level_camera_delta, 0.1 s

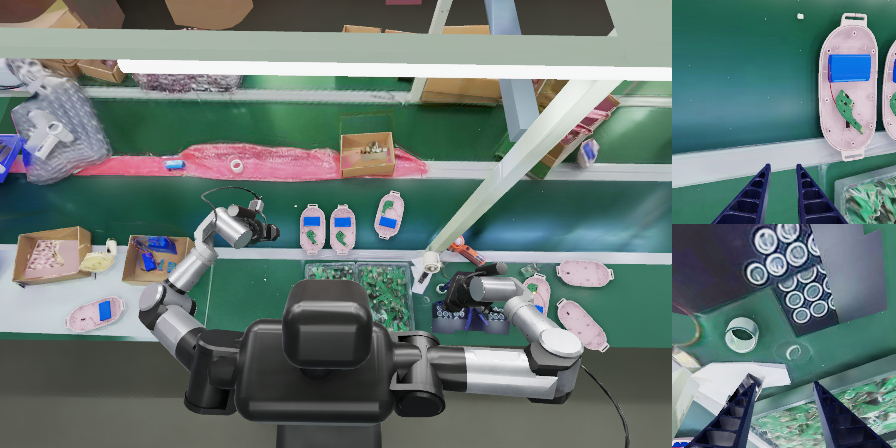R 368 1254 214, -19 98 8, -43 -1 -90, 50. L -211 1227 418, 30 92 26, 95 -31 -3, 23. Camera 1334, 1 93 36, 100 -1 0

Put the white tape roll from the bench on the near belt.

R524510530501501500501 L500500500500500500501
